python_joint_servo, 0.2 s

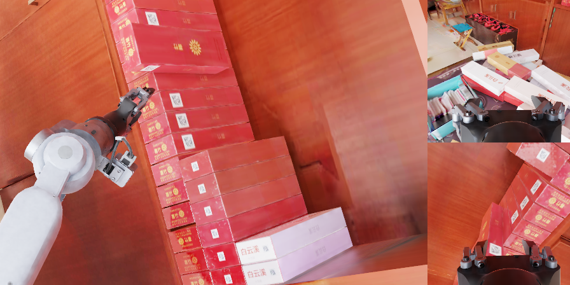R joints -62 66 51 90 84 14 27, 523 -680 388, 66 -72 -22, -47 -16 -87, 62. L joints 120 -71 -71 -137 -27 30 29, 299 323 378, 78 -23 -58, -27 -96 1, 90. Camera 18 -19 1227, 36 -66 -65, -2 -71 71
right.servo_j([-1.075, 1.154, 0.896, 1.570, 1.465, 0.250, 0.479])
right.gripper.move(0.062)
left.servo_j([2.098, -1.240, -1.233, -2.388, -0.463, 0.529, 0.506])
left.gripper.move(0.090)

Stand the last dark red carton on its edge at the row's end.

right.servo_j([-1.019, 1.238, 0.892, 1.499, 1.517, 0.313, 0.314])
right.gripper.move(0.071)
